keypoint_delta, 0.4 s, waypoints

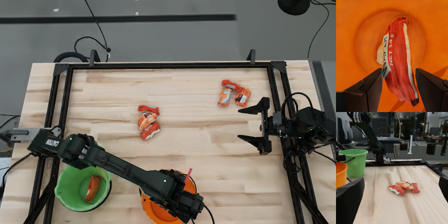R 234 835 314, -100 -1 9, 9 -3 100, 80. L 2 946 90, 7 100 -2, 80 -7 -60, 33. Camera 1040, 0 92 39, 100 0 0

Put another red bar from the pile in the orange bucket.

R500500500 L505509498463504523516498484
